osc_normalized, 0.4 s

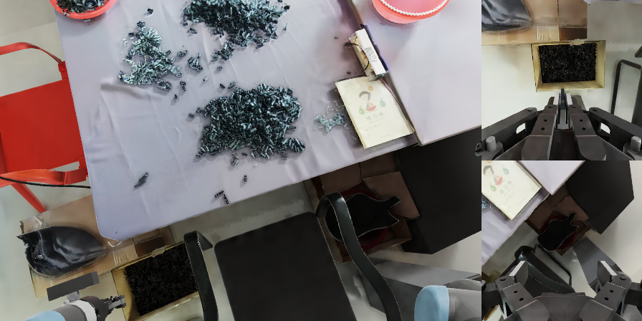R 320 -391 302, -3 -1 -100, -66 -75 2, 85. L 250 444 26, 0 1 -100, 8 -100 -1, 6. Camera 316 99 834, 23 -6 -97, -26 -96 0

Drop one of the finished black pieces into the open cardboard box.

[0.000, 0.000, 0.000, 0.000, 0.000, 0.000, -1.00, 0.005, -0.002, 0.013, 0.000, 0.000, 0.000, 0.48]
